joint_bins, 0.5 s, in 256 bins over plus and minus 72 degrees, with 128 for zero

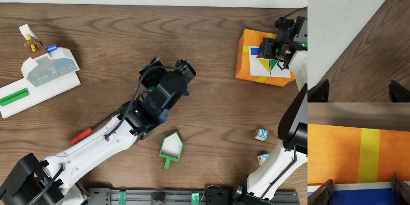R joints -19 120 88 -21 -8 -11, 519 -397 98, 60 -5 -80, -8 -100 1, 60. L joints -48 87 60 -5 -36 27, 365 -4 231, 90 -11 -43, -39 -63 -67, 62. Camera 27 30 892, 33 -1 -95, 1 -100 2

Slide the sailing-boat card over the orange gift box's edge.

128 128 128 128 128 128 158 128 128 128 128 128 128 164
